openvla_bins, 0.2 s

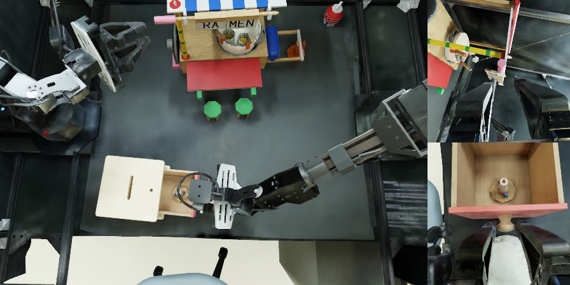R -30 140 750, -62 12 77, 9 -97 23, 25. L -138 -211 552, 67 -66 34, -2 -47 -88, 23. Camera 818, -1 -22 -97

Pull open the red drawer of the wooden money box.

129 128 128 128 128 128 58 128 128 128 128 128 128 94
